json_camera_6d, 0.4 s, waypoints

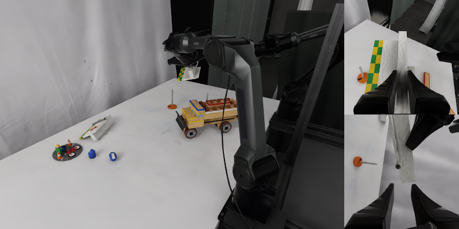R 202 -245 935, -94 16 28, -28 -87 -42, 26. L 86 -220 900, 35 8 93, 94 -10 -34, 16. Camera 497, 0 -88 -47
{"right": {"position": [0.202, -0.245, 0.935], "rotation": [-0.178, 0.471, -0.864, -0.275, -0.867, -0.416], "gripper": 0.026}, "left": {"position": [0.086, -0.220, 0.900], "rotation": [-0.069, -0.991, 0.110, 0.935, -0.103, -0.339], "gripper": 0.016}}

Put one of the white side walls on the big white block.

{"right": {"position": [0.178, -0.195, 0.881], "rotation": [0.144, 0.570, -0.809, -0.294, -0.756, -0.585], "gripper": 0.025}, "left": {"position": [0.087, -0.223, 0.898], "rotation": [-0.068, -0.993, 0.100, 0.936, -0.099, -0.338], "gripper": 0.000}}
